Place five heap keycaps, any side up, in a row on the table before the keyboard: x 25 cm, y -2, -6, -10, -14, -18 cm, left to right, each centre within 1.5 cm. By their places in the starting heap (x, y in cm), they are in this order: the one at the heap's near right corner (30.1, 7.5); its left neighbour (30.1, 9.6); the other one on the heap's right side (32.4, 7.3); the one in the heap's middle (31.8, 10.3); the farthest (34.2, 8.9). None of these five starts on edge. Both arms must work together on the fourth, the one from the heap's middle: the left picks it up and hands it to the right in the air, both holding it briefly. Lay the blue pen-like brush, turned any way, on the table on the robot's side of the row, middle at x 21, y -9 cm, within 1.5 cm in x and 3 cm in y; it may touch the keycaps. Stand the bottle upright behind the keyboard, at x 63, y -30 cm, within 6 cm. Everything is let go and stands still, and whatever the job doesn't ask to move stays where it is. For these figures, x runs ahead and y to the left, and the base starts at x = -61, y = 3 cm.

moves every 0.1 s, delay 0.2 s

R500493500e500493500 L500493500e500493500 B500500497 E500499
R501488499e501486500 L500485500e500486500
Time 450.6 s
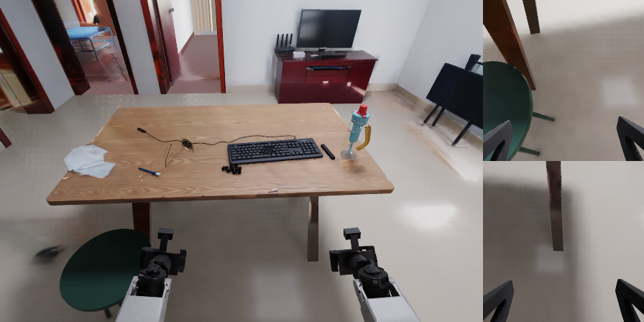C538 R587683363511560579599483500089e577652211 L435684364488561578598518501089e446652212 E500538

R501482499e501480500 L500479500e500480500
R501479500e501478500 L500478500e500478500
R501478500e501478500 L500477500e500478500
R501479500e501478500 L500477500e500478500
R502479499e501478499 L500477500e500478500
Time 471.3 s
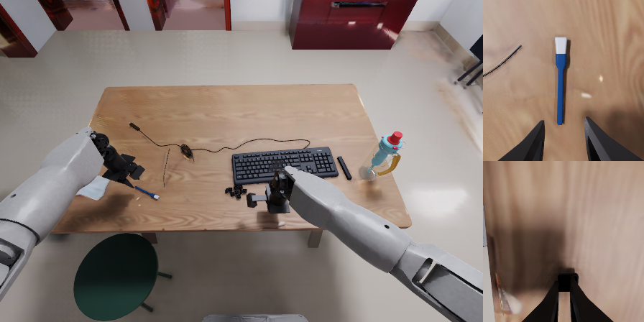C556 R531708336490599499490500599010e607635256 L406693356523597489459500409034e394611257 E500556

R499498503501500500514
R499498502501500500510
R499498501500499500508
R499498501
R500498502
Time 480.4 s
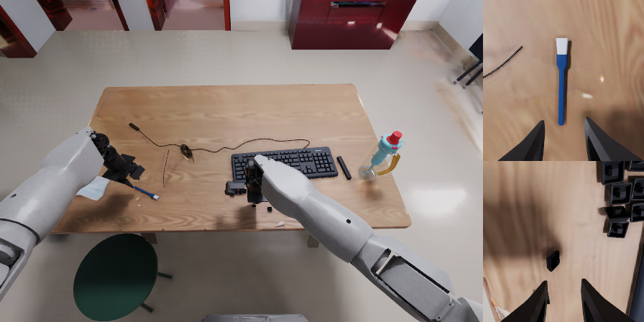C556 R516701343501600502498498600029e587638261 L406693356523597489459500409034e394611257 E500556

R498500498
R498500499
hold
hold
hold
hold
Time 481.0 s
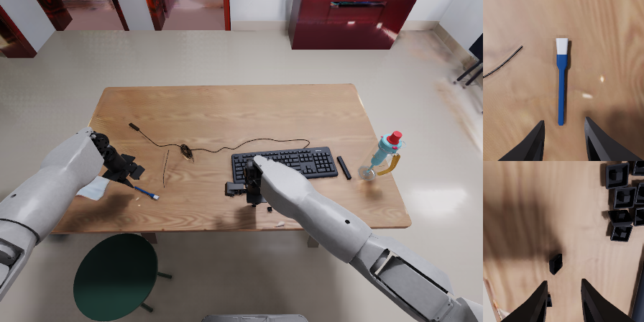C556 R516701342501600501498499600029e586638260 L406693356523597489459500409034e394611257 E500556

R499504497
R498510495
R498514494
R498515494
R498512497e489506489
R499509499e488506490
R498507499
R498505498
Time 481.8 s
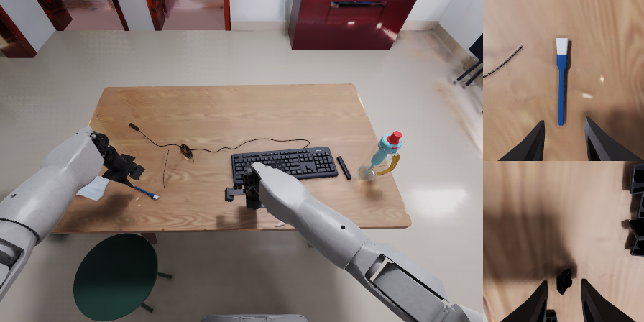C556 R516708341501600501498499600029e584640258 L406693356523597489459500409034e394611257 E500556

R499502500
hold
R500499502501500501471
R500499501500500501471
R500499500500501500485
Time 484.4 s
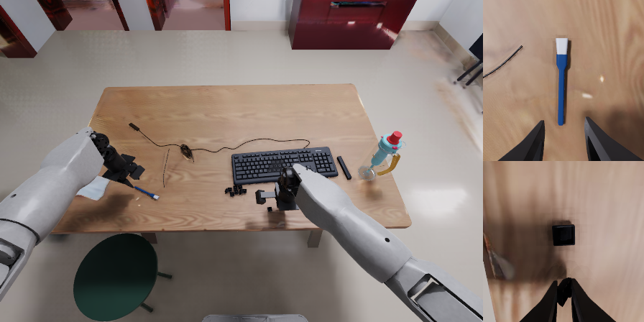C556 R540708338496600500494500600012e602640248 L406693356523597489459500409034e394611257 E500556

R499503500e503497502
Re504497502
R501499501500499500514
R502499501500499500513
R503499501500500500511
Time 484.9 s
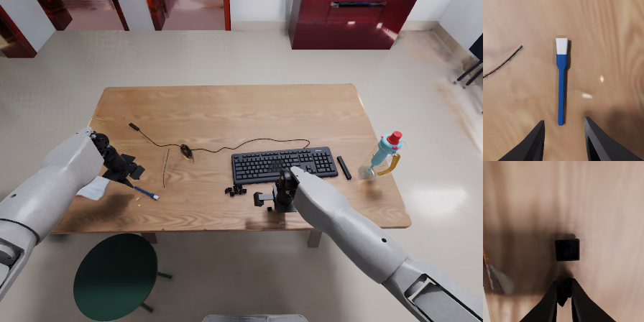C556 R538710337494600499493500600013e601640248 L406693356523597489459500409034e394611257 E500556

R502498501
R501498501
R500498501
hold
hold
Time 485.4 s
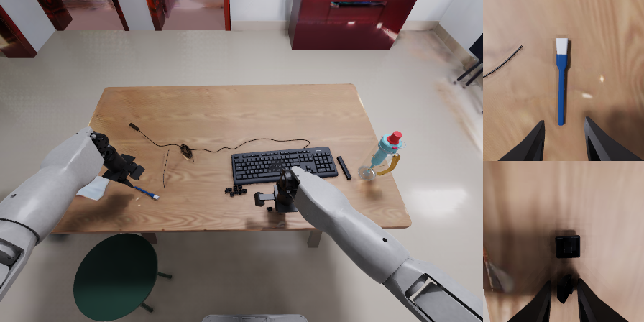C556 R539710337494600499493501600023e602640248 L406693356523597489459500409034e394611257 E500556

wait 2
R500491500
R500482500
R492472505500501501500
R484466512501502502500
R466471521501503503494
R451478527501503503494
R441484529501503503493
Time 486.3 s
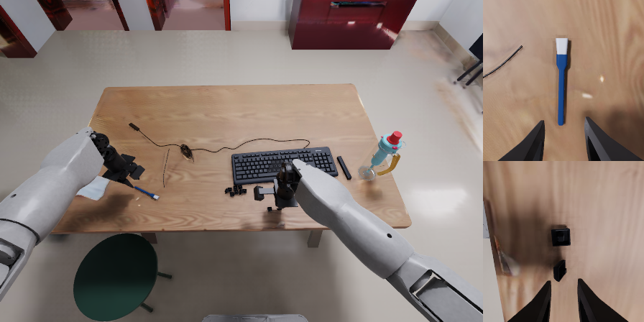C556 R536699340493600499496500600021e599638253 L406693356523597489459500409034e394611257 E500556

R442487526500502503500
R452491523
R460493521
R471499515
R480504511
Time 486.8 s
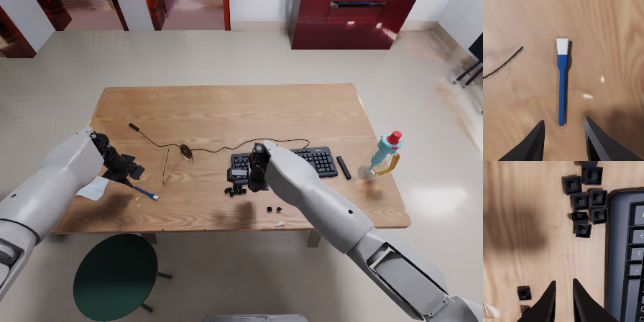C556 R511695352489599499499501600015e582637264 L406693356523597489459500409034e394611257 E500556

R490510505
R496515501
R498515498
R498514496
R497510496
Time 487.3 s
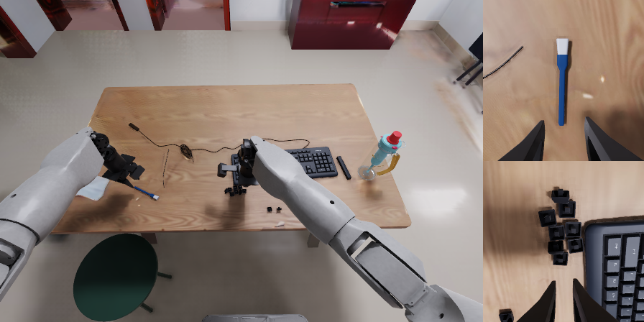C556 R508699356490600501499499600015e574635267 L406693356523597489459500409034e394611257 E500556

R496506497
R497502499
R498500499
R498500499
R497500499
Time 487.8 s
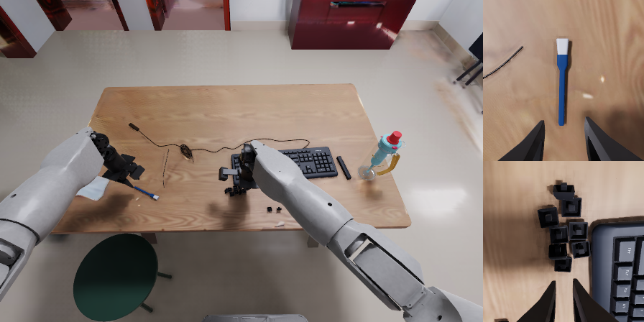C556 R508702356491600500499499600015e573636267 L406693356523597489459500409034e394611257 E500556

R497499499
R497499499
R498499499
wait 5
R500505500500501501500
R499511500
R499514498
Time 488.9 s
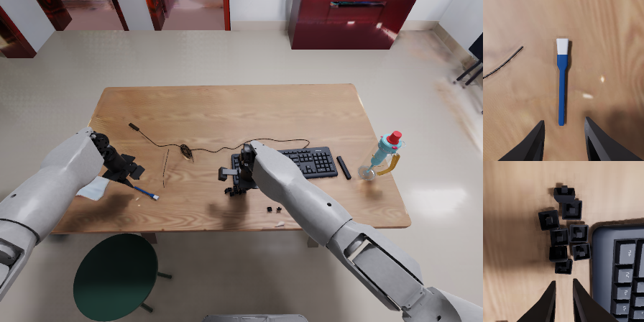C556 R507703356489599501500499600015e573636266 L406693356523597489459500409034e394611257 E500556

R499513497
R499508499
R500505500
hold
hold
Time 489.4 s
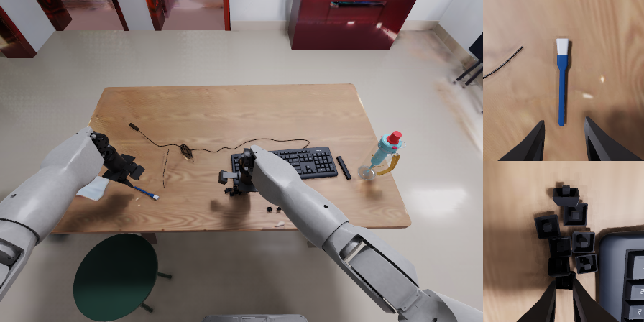C556 R507708355489599500500500600015e571636266 L406693356523597489459500409034e394611257 E500556

R500500501500500500485
R500500501500500500485
hold
hold
hold
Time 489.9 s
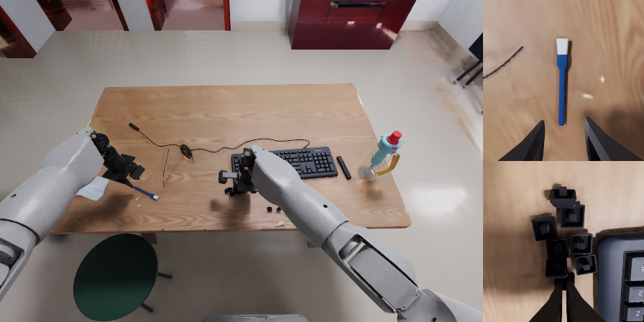C556 R506708356489599500500500600003e573636265 L406693356523597489459500409034e394611257 E500556

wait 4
R505493500
R509486499
R518478495
R530474494
R549483484501497499497
R561491476501495499497
R569498470500494499497
R570500468499494499497
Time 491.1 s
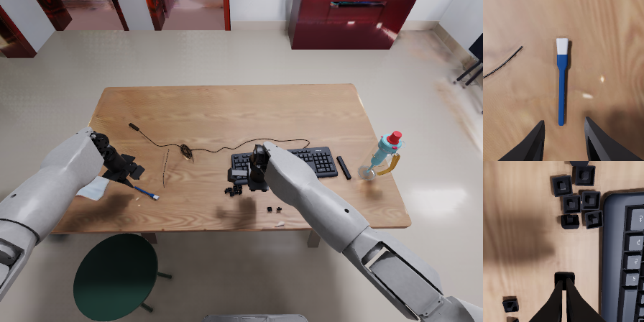C556 R520699351488599501496498600003e587637260 L406693356523597489459500409034e394611257 E500556

R562502471499496499497
R552504475500497499497
R535511483
R520516488e517496489
R505515493e506498496
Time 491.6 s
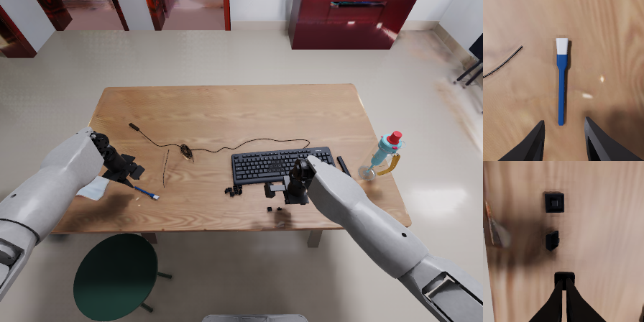C556 R549702339490600500490499600003e608638248 L406693356523597489459500409034e394611257 E500556

R501512496
R500507500
R498504501
R496501500
R497499500
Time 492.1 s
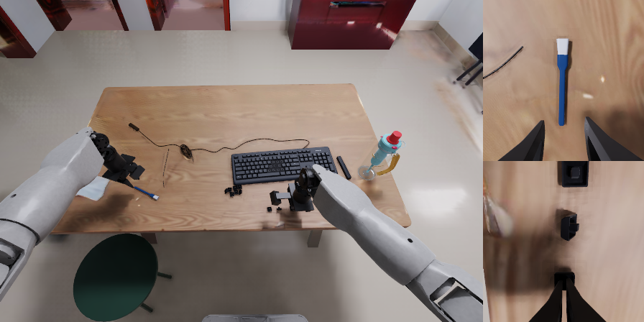C556 R551708338490600499489500599003e611638246 L406693356523597489459500409034e394611257 E500556

R498499500500500500514
R498499500500500500511
R497498500500500500509
R497498499
R498498499
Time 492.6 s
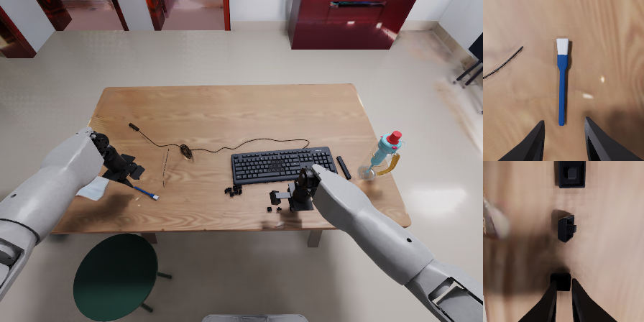C556 R551708338490599500490499599013e611638246 L406693356523597489459500409034e394611257 E500556

R498498500
R498498500
R498498500
hold
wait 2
R501490500
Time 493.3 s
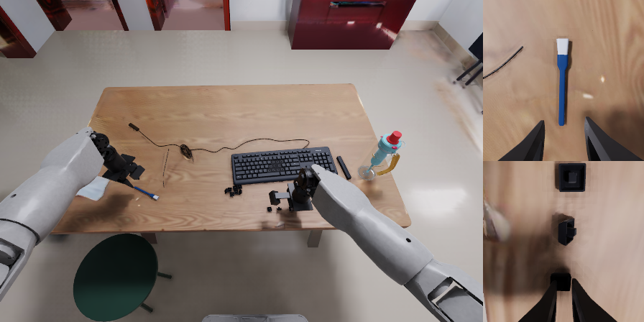C556 R550708338490599499490499599013e611638246 L406693356523597489459500409034e394611257 E500556

R501481500
R491472505
R485468511501499500500
R467473523501498500500
R451479530501497501500
R436486533501497501500
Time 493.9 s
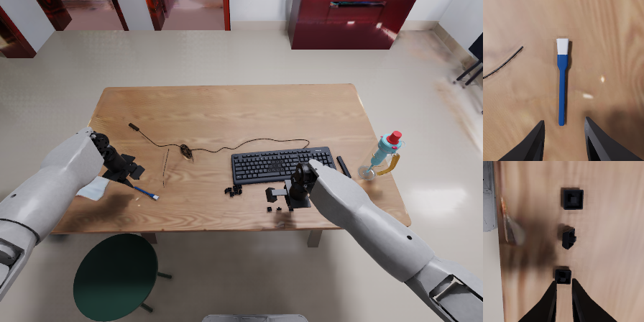C556 R545699339490600498489501599013e607636251 L406693356523597489459500409034e394611257 E500556

R434489531501497501500e452491541
R441490530e456488539
R447488531501499501500
R456489529
R460493523
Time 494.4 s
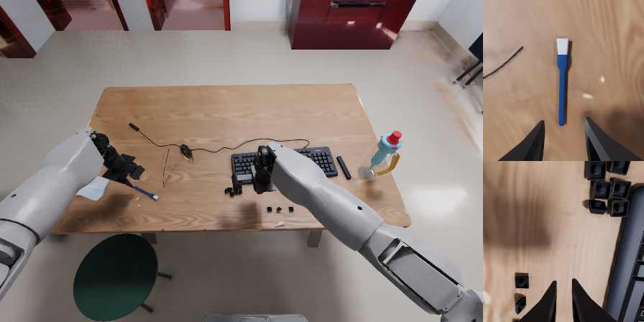C556 R514696352490599498484501599013e587634267 L406693356523597489459500409034e394611257 E500556

R472500515
R480505510
R491512504
R498516502
R503515501
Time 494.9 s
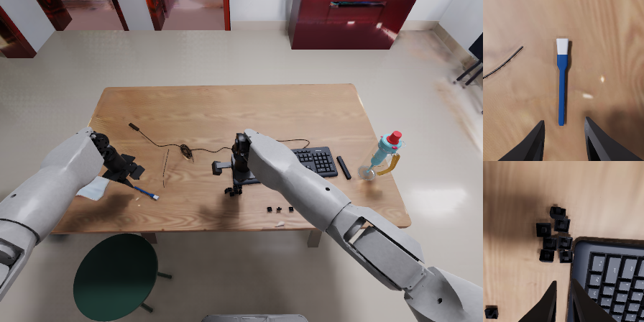C556 R501696360489599499484499599013e573630274 L406693356523597489459500409034e394611257 E500556

R503513500
R502509500
R500506500
R499502500
hold
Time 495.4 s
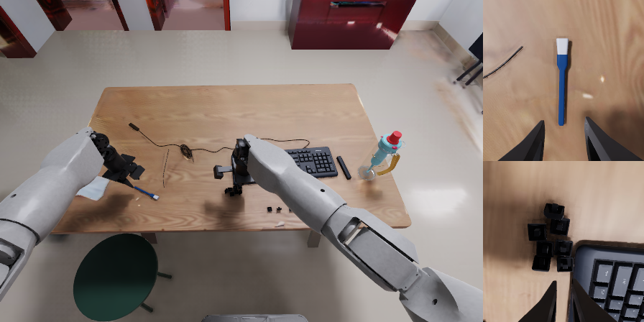C556 R503702360490600499484499599013e571631274 L406693356523597489459500409034e394611257 E500556

hold
hold
L506504497
L513508494500501500500
L522515490500502500500
L530521487499503499500
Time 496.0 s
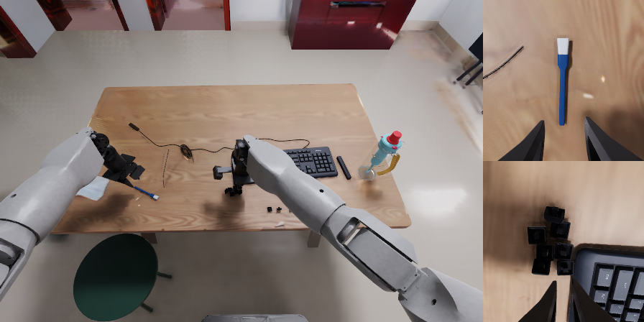C556 R502702360490599499484500599013e571631274 L407693356523597490459500409034e395611257 E500556

L529524488
L524523491
R500505501 L514518495
R500511501499500501500 L507515496
R499513499 L501513498
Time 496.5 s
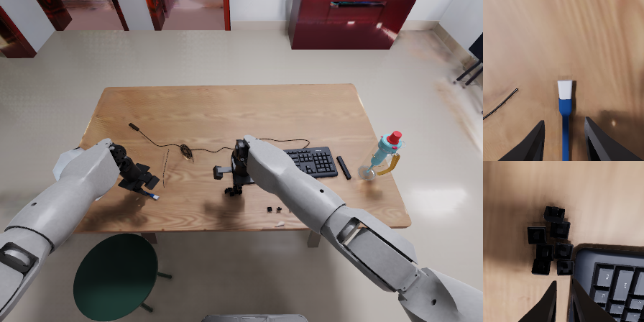C556 R502703360490599499484499599013e570631274 L418703352524596489456500410034e398615256 E500556

R498511499 L500512498
R497507499 L501509498
R497505499 L502506499
R498501499 L501503499
L500502499
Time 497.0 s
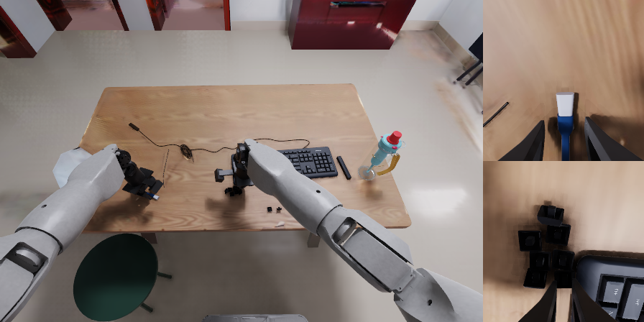C556 R503708360489599498484500599013e568631274 L418708351524597489457500410034e400617256 E500556

R499500500500500500487 L500501499500500500466
R499500500500500500487 L500500499500500500466
L501500499500500500481
L501500500500500500488
L501500500500500500488
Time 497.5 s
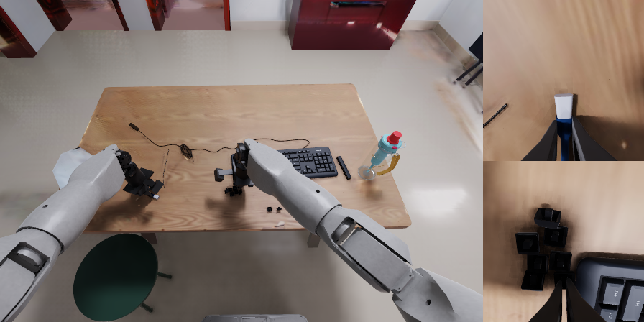C556 R502708361488599498484500599004e568631274 L418709351523597488457500410013e400617256 E500556

L501500500500500500488
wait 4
R504493498 L500491500
R508487497 L500483500
R517479494 L508471498500499500490
R530476495 L514462496500498501490
R550483490 L535470492501493500490
R563491485501502499497 L554481488501489500490
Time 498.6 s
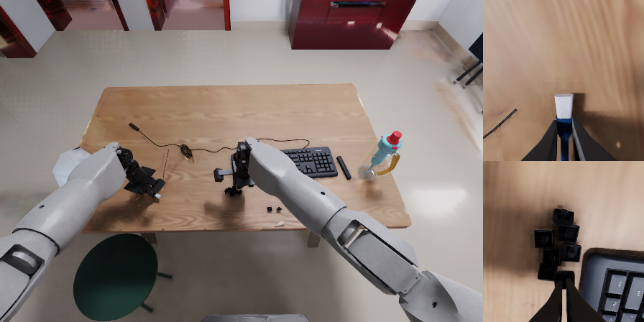C556 R505702357488599497482501598004e576632271 L422701350523597488458499409013e399617254 E500556

R573498479500503498497 L569494482499487500490
R575501476500503498497 L576501479499486499490
R574500476500503498497 L577501482500486499490
R571498476500503499497 L575499483500486499490
R568497477 L569498486500488499490
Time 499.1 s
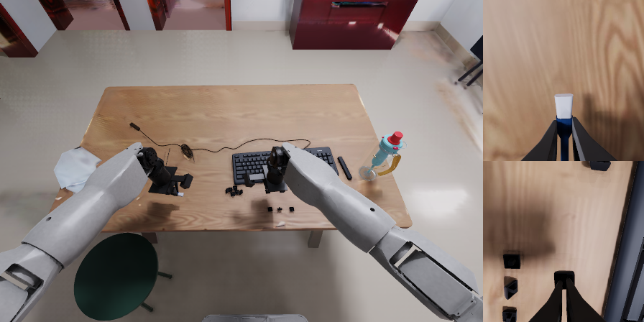C556 R536700349489599499486500599004e601634260 L452696345524597496483500401013e401622249 E500556

R565498478500502499497 L566498487500490498490
R556502481 L555499490500494499490
R548505484e536488479 L547500493500497499490
R532511489e523491486 L534499497
R521514494 L525498499
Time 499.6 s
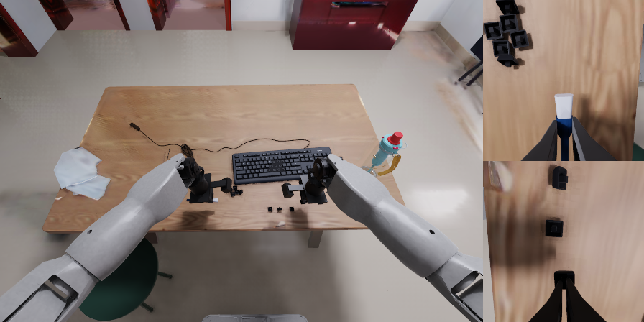C556 R565701339490599498489501599004e621632247 L480698340525597499499500400013e411630247 E500556

R508513498 L512497500
R500511498 L504496502
R498507501 L499496502
R497504501 L498496502
R498501501 L497496502
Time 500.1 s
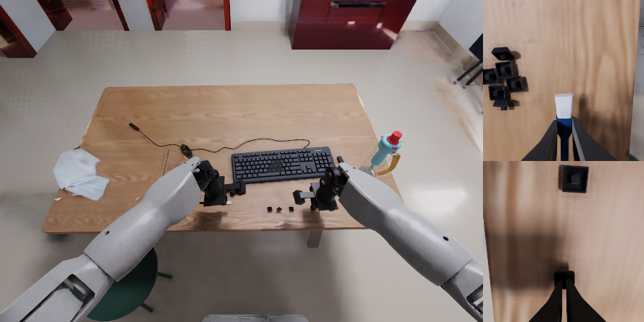C556 R570708337491600498489500599004e625631244 L487698339526597499499500400013e416632248 E500556

R499499501 L498496502
R499498501501500500514 L499497501
R499498501501500500511 L499497501
R499498501501500500508 L499498500
hold
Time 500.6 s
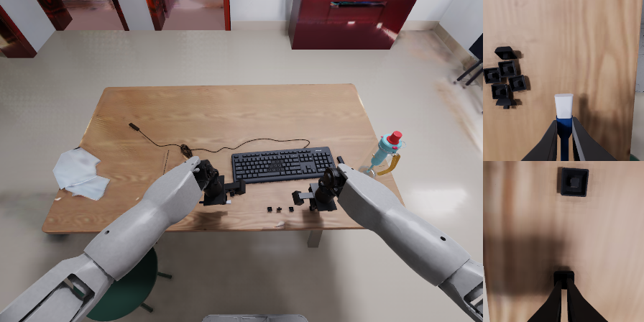C556 R570708338490600499489500599013e624631244 L487698339526597500499500400013e416632248 E500556

hold
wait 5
R500489500 L509499497
R500478500 L517499495
R506464502504506506500 L532499491
R516456505508513512500 L545499487
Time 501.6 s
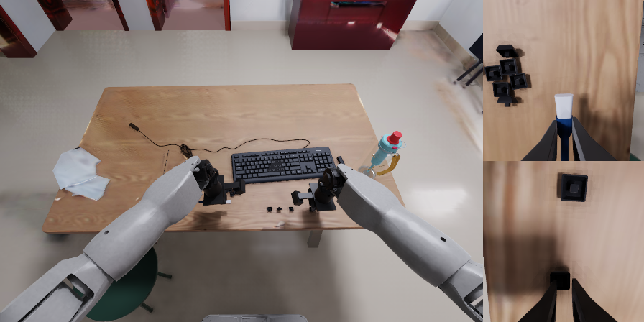C556 R567706337490599499488500599013e626631242 L488698339525597500500500400013e418633248 E500556

R530464504510516514510 L559498483
R524486496505510508510 L541497489
R522496492504510509506 L545497489
R512494495503508508500 L527498493
R519491499506510510512 L539498493
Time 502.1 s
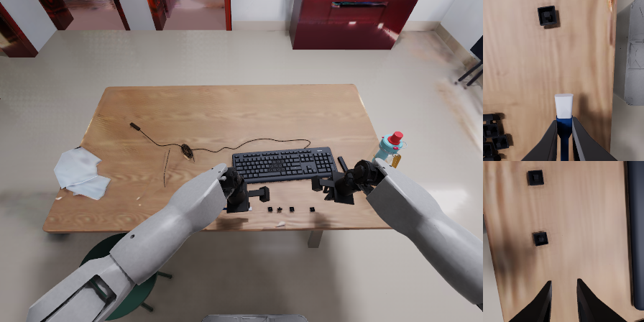C556 R574692343472595515509487599022e633630236 L506699334525597499501499400013e426638249 E500556

R514494500505507508512 L530498494e524509498
R521492502507511510507 L545499489e535512497
R513498497504508508500 L533501489
R520498497505511511511 L542502490
R522497499508514515511 L554503489
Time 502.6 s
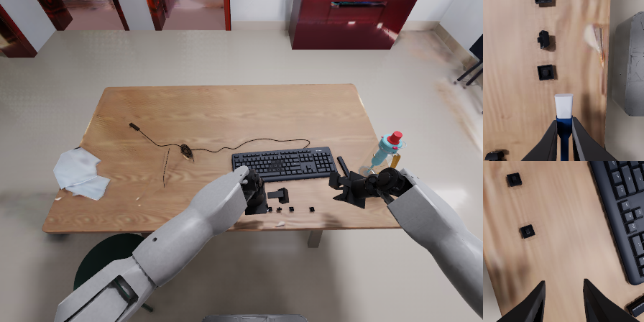C556 R587686342463587533531478593033e635631219 L524696330525597502499502400013e438640250 E500556

R531494503511519518516 L562504491e553508501
R528499497510518518511 L566500494e558507500
R525501496509518519516 L556506494
R525500498509518519511 L544512494
R528497501511518519516 L524518496
